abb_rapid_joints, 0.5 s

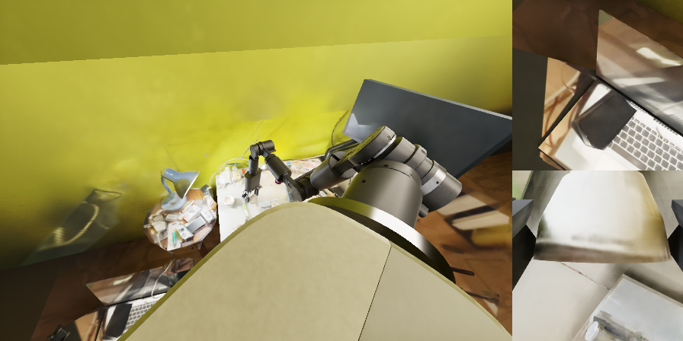R joints -70 73 105 -68 14 92 -16, 509 -473 41, 1 6 -100, -7 -100 -6, 58. L joints -80 -90 105 -99 19 44 -22, 596 409 98, 74 1 -68, 1 -100 0, 78. Torso joints 155. Base. Head -49 46. Camera 98 -46 876, 46 -52 -72, -75 -67 0
T_ROB_R: MoveAbsJ [-70.3,73.0,105.2,-67.9,13.7,92.4,-16.2], vmax, fine, tool0;
T_ROB_R: g_MoveTo 58.1;
T_ROB_L: MoveAbsJ [-79.7,-90.1,105.2,-99.5,19.4,44.3,-22.4], vmax, fine, tool0;
T_ROB_L: g_MoveTo 77.6;
Set_torso [155.0];
Set_base [0.0,0.0,0.0];
Set_head [-48.8,45.8];

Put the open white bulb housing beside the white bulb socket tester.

T_ROB_R: MoveAbsJ [-70.1,73.1,105.2,-66.5,13.6,90.8,-16.5], vmax, fine, tool0;
T_ROB_R: g_MoveTo 48.2;
